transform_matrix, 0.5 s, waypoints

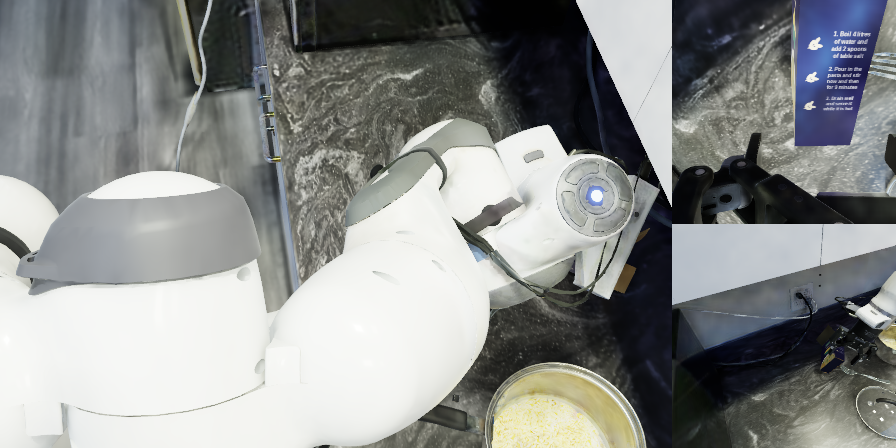R 608 147 105, 13 47 -87, -57 -69 -45, 88. Camera 286 -337 943, 9 52 -85, 98 -18 0
matrix: 0.815 -0.565 0.126 0.608 -0.550 -0.689 0.472 0.147 -0.180 -0.454 -0.873 0.105; gripper: 0.088

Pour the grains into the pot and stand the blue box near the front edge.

matrix: 0.817 -0.562 0.129 0.614 -0.548 -0.686 0.478 0.147 -0.180 -0.462 -0.869 0.109
